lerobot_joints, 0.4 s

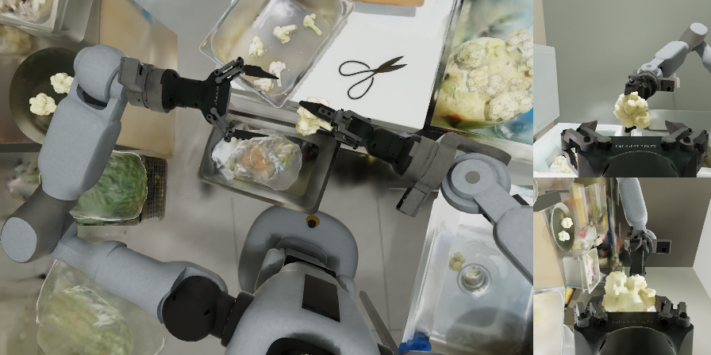R joints -103 -60 71 114 23 27 25, 406 142 423, 12 99 -9, 1 9 100, 71. L joints 144 -1 -121 -102 -87 17 69, 394 195 429, 17 -98 -9, -99 -17 0, 100. Camera 285 103 1019, -2 11 -99, 33 -94 -11
{"right_j1.pos": -103.0, "right_j2.pos": -60.3, "right_j3.pos": 70.7, "right_j4.pos": 113.8, "right_j5.pos": 23.2, "right_j6.pos": 26.8, "right_j7.pos": 25.4, "right_grip.pos": 70, "left_j1.pos": 144.3, "left_j2.pos": -1.3, "left_j3.pos": -121.1, "left_j4.pos": -101.8, "left_j5.pos": -86.7, "left_j6.pos": 17.4, "left_j7.pos": 68.7, "left_grip.pos": 99}

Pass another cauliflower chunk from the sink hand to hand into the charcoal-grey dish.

{"right_j1.pos": -103.0, "right_j2.pos": -60.2, "right_j3.pos": 70.9, "right_j4.pos": 113.6, "right_j5.pos": 23.4, "right_j6.pos": 26.8, "right_j7.pos": 25.4, "right_grip.pos": 59, "left_j1.pos": 144.1, "left_j2.pos": -1.2, "left_j3.pos": -121.4, "left_j4.pos": -101.5, "left_j5.pos": -86.4, "left_j6.pos": 17.6, "left_j7.pos": 68.9, "left_grip.pos": 99}
